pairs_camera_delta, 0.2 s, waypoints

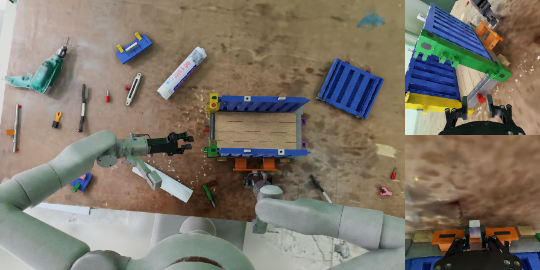R 179 140 1091, 1 -15 99, -100 -1 1, 16. L -47 26 1048, 94 -8 34, -21 67 72, 31. Camera 1150, 0 -12 -99

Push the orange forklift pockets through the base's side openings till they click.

R: position x=+0 y=-8 z=+1 rotation rx=+1.8 ry=+0.2 rz=+0.5 grip=-16 | L: position x=+0 y=-1 z=-1 rotation rx=+0.3 ry=+0.1 rz=+0.4 grip=+1
